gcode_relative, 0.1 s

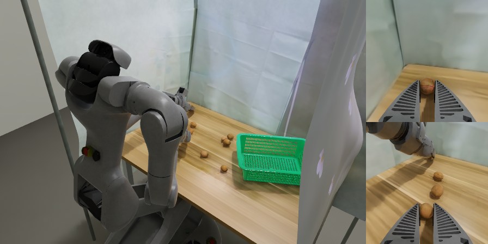R 464 100 26, 63 42 -65, 56 -83 1, 33. L 722 252 24, 80 15 -58, 18 -98 0, 35. Camera -465 -681 951, 63 53 -56, 64 -77 0

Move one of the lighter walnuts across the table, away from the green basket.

T1 G91 G1 X0.0 Y-0.4 Z-1.7 A0.0 B0.0 C0.0 S22.0
T2 G91 G1 X0.0 Y-0.4 Z-2.0 A0.0 B0.0 C0.0 S23.2
